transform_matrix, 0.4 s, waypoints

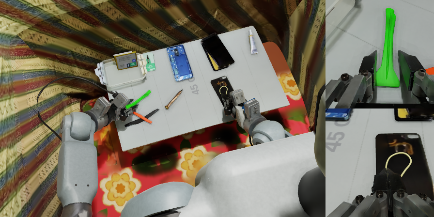R 368 -97 11, 75 15 -64, 19 -98 0, 2. L 414 251 13, 37 -60 -71, -85 -53 1, 29. Camera 50 213 1056, 29 -6 -96, -23 -97 -1
right matrix: 0.633 0.194 0.750 0.368 0.122 -0.981 0.150 -0.097 0.765 -0.004 -0.644 0.011; gripper: 0.002
left matrix: 0.379 -0.847 0.374 0.414 -0.594 -0.532 -0.603 0.251 0.709 0.006 -0.705 0.013; gripper: 0.029

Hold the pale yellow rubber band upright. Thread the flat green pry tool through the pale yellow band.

right matrix: 0.728 0.164 0.666 0.368 -0.044 -0.958 0.283 -0.080 0.685 -0.235 -0.690 0.049; gripper: 0.000
left matrix: 0.377 -0.850 0.369 0.409 -0.598 -0.527 -0.603 0.242 0.707 0.007 -0.707 0.034; gripper: 0.000
